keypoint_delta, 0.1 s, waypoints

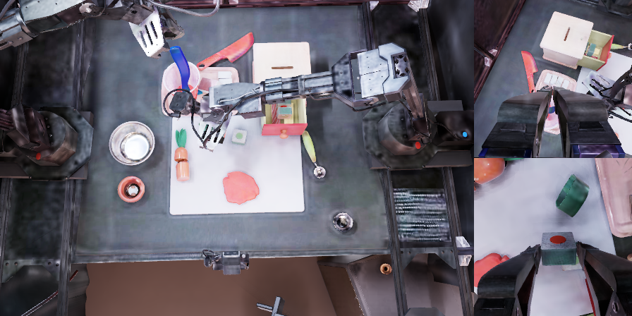R -42 991 310, -5 100 0, 32 2 95, 36. L -114 723 438, 58 78 23, 36 0 -93, 0. Camera 1070, 1 97 24, 100 -1 0

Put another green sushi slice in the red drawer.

R519467503499502517512500487 L501501500499500501499500501
